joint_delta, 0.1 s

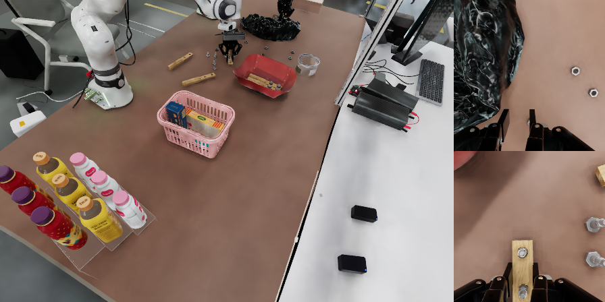R joints 59 43 3 -92 -16 129 128, 335 44 19, 11 -17 -98, -81 -58 1, 26. L joints -52 7 35 -130 -5 135 -66, 510 385 161, 0 0 -100, 80 -60 0, 29. Camera 847 -1137 852, -22 55 -80, 89 45 6

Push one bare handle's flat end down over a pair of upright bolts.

R498506501500501510499474 L500500500500500500500501
